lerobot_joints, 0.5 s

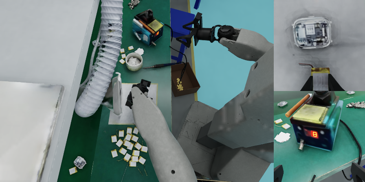R joints 31 -3 -4 125 -5 -27 1, 447 -250 121, 93 0 -38, 0 -100 -2, 89. L joints 17 43 -41 -105 -32 47 78, 469 178 33, 3 -16 -99, -99 -15 -1, 19. Camera 353 433 807, 19 -37 -91, -89 -46 0
{"right_j1.pos": 30.7, "right_j2.pos": -2.6, "right_j3.pos": -3.6, "right_j4.pos": 125.2, "right_j5.pos": -4.8, "right_j6.pos": -26.7, "right_j7.pos": 1.1, "right_grip.pos": 99, "left_j1.pos": 17.2, "left_j2.pos": 43.3, "left_j3.pos": -40.7, "left_j4.pos": -104.8, "left_j5.pos": -32.0, "left_j6.pos": 46.9, "left_j7.pos": 77.7, "left_grip.pos": 22}

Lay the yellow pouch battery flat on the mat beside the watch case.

{"right_j1.pos": 30.7, "right_j2.pos": -2.6, "right_j3.pos": -3.6, "right_j4.pos": 125.2, "right_j5.pos": -4.8, "right_j6.pos": -26.7, "right_j7.pos": 1.1, "right_grip.pos": 100, "left_j1.pos": 16.6, "left_j2.pos": 42.1, "left_j3.pos": -40.0, "left_j4.pos": -104.0, "left_j5.pos": -33.0, "left_j6.pos": 46.0, "left_j7.pos": 78.0, "left_grip.pos": 14}
